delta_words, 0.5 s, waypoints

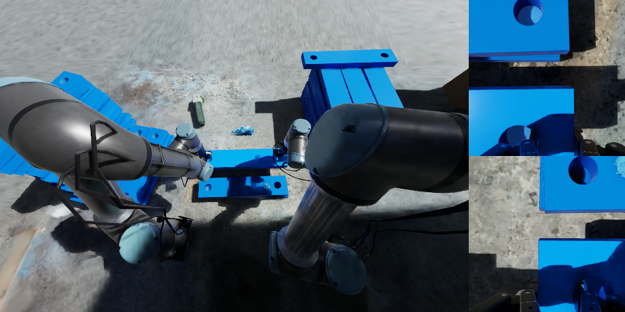R 242 851 359, -1 100 0, -100 -1 -1, 38. L -229 852 356, 1 100 -1, -100 1 0, 38. Camera 968, -4 91 40, 100 5 0

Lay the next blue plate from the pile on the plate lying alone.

R left 1 down 24 away 23 tipaway 0 close 38 L left 1 down 24 away 23 tipaway 0 close 38
